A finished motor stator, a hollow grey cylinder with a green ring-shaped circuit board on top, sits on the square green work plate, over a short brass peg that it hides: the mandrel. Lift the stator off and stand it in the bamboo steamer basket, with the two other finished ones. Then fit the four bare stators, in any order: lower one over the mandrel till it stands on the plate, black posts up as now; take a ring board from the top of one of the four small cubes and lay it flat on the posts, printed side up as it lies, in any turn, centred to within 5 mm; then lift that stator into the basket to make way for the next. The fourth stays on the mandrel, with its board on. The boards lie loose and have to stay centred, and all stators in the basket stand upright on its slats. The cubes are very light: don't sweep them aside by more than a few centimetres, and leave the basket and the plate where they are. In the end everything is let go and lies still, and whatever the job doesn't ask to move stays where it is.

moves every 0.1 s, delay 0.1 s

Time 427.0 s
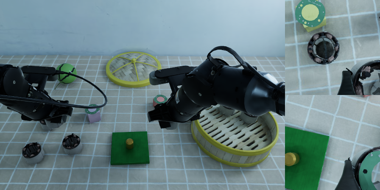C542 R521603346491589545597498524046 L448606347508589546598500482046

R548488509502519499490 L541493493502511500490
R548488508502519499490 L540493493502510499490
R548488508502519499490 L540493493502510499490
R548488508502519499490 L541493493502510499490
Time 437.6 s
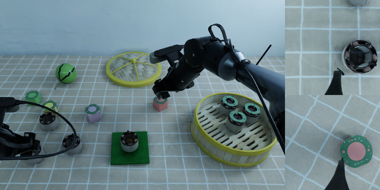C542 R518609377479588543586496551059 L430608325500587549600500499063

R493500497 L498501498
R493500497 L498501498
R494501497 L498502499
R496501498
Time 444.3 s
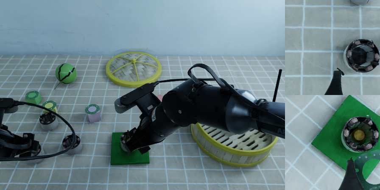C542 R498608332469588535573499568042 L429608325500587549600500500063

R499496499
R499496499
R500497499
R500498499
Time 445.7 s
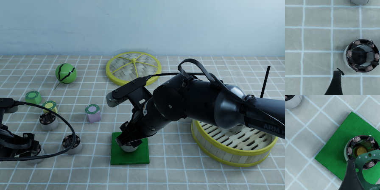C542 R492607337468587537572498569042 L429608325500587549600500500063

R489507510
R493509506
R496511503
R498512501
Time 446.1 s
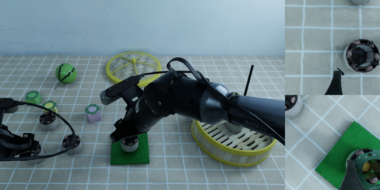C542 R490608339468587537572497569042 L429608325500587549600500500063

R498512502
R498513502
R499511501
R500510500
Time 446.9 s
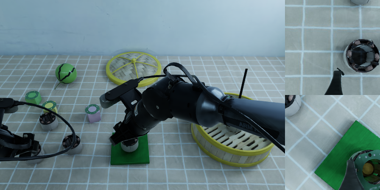C542 R490611339468588536572497569042 L429608325500587549600500500063

R500506500
R500504500
hold
hold
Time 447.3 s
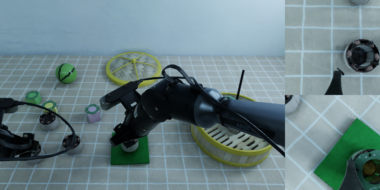C542 R490612339469588536572497569042 L429608325500587549600500500063

R500500500499500500523
R500500500499500500523
R500500500500500500514
hold
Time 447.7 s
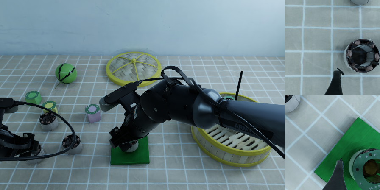C542 R489613339469588536572497570063 L429608325500587549600500500063

R500498500
R500498501
R500498500
R500502500 L501508504
R500506501 L503517508
R500510501 L503523511
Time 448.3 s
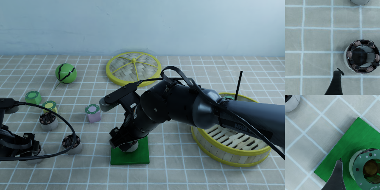C542 R489613339469588536572497570063 L429610326500587549600500500063

R500513500 L503523511
R500515500 L503519510
R501512500 L502511507
R501510500 L502509506
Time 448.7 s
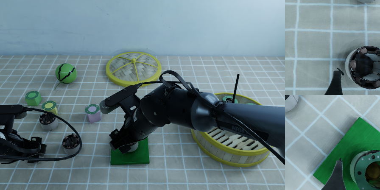C542 R489616339468588536572497570063 L430617329500587549600500501063

R501509499 L502509506
R501510500 L502509506
R501510499 L502508506
R501510499 L502507505
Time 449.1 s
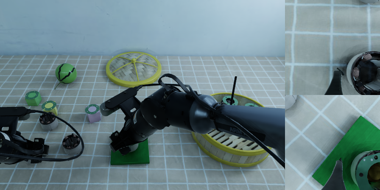C542 R489617339468588536572497569063 L430621330500587549600500501063

R501509499 L502507505
R501509500 L502506506
R501507500 L502504504
R501506499 L502501503
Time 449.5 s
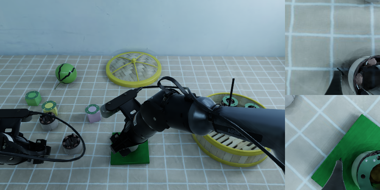C542 R489619339468588536572497569063 L430623331499588548600500501063

R502505499 L502499503
R502505499 L502499502
R501505499 L502499502
R501503500 L502499502
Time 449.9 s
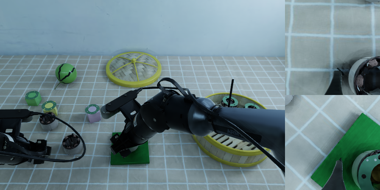C542 R489619339469588536572497570063 L430623331500587548600500501063

R501502500 L502499502
L501499502
L501499502
L500499502
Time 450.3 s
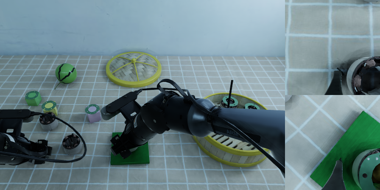C542 R489620339469588536571497570063 L430623331500587549600500500063

L500499502
L500499501
hold
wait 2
R500500500500500500475 L500499500500500500475
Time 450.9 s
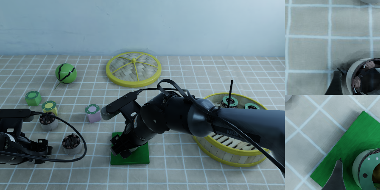C542 R489620339469588536572497570058 L430623332500587549600500501058

R500500500500500500475 L500499500500500500475
R500500500500500500486 L500500500500500500487
R500500499499500500494 L500500500500500500494
R499500499499500500494 L500500500500500500494
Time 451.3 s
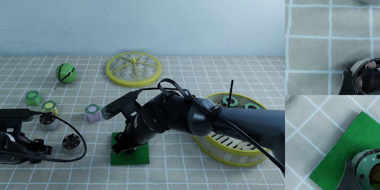C542 R490620339469588536572497570045 L430623332500587549600500501045

R500500499500500500494 L500500500500500500494
R497493502500500500504 L500491502500500500504
R495486505 L500482505
R496475504 L501471505
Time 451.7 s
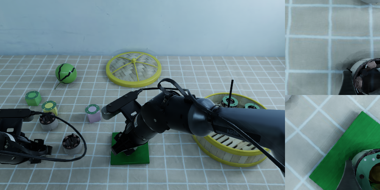C542 R489620339470589534572497570045 L430621332500588547600500500045

R496464504 L502461505
R505456507502499502500 L511457505503503500500
R513451509503497503500 L520458505502505500500
R525456513503496503500 L531468505502508500500
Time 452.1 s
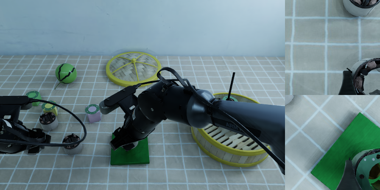C542 R492612340470590532570498571045 L435611333502588547600500496045

R533463515503495503500 L537476505502510500500
R538471516503495503500 L540484506502511500500
R539478514503494503500 L541487506502511500500
R540482512503493502500 L542488507502511500500
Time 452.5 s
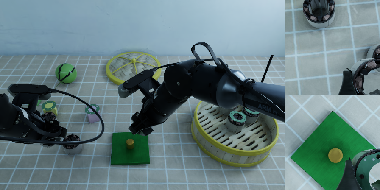C542 R505607345467590530566499575045 L448606334508588547599500483045

R539482512503493502500 L542491507501511500500
R539481512503493502500 L542492507501511500500
R539481512503494502500 L542492507501512500500
R539481512503494502500 L542491507501512499500
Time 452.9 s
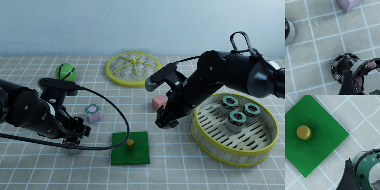C542 R516605348465589528561500579045 L461605336513588545596501472045

R539482512503494502500 L543491506501512499500
R540482511503493502500 L543491506502512499500
R539482511503493502500 L544491506501512499500
R525482508503495502500 L529492504501508499500
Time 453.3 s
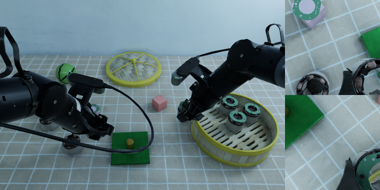C542 R530605352462589524556501583045 L475604337519588544591501459045

R522481509503496502500 L527494504501507499500
R520482509504496502500 L525496504501507499500
R520484509503495502500 L527497505501507499500
R515487508503497502500 L519496503501505499500
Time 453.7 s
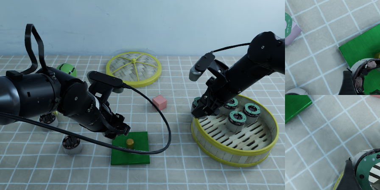C542 R539602354460589524552501585045 L484605338522588542588501452045

R512489507502498501500 L515498503501504499500
R510492506502498501500 L512500503501504499500
R510492506502498502500 L512501503501504499500
R509492506502498502500 L512500503502503498500
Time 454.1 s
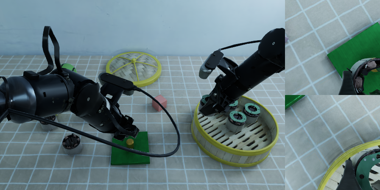C542 R543603355460589523551501586045 L487607338522589540586501449045

R508491506502498502500 L512498504502502498500
R507491505503498501500 L511497506503502497500
R507491505503498501500 L511497506503502497500
R507492505 L511497506503502498500
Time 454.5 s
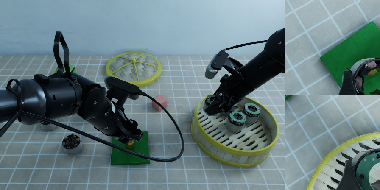C542 R546603356459588522549501587045 L489609338523589539585501447045

R504491504 L509495505503502498500
R501491504 L506493505503501498500
R499490503 L504492505503501498500
R499489503 L503491505503500498500
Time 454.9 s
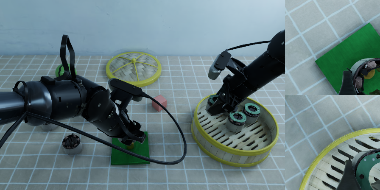C542 R547603356459588522548500588045 L490610338524589539584501446045

R499489503 L503491505503501498500
R499489503 L503491505503501498500
R499491502 L503492505502501498500
R499494501 L502494503
R500496500 L501496502
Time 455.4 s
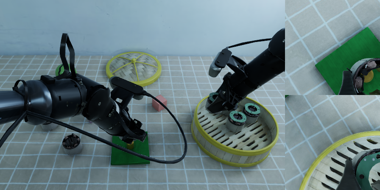C542 R547602357458588523548500588045 L492609339526588540583501445045

R500496500 L499498501
R500497500 L499498501
R500497500
R500498500
